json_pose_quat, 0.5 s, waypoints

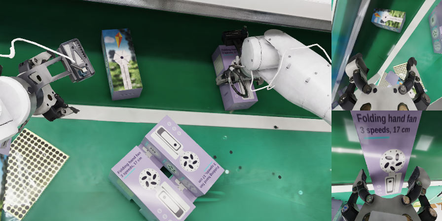R 565 -212 34, 20 -15 -97, 16 -97 18, 119. L 420 281 209, 56 -35 -75, -78 -54 -32, 110. Camera 135 211 849, 35 -22 -91, -1 -97 23
{"right": {"position": [0.565, -0.212, 0.034], "rotation": [0.083, 0.988, 0.089, 0.094], "gripper": 0.119}, "left": {"position": [0.420, 0.281, 0.209], "rotation": [0.010, 0.803, -0.480, 0.352], "gripper": 0.110}}

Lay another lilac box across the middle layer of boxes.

{"right": {"gripper": 0.058}, "left": {"gripper": 0.120}}
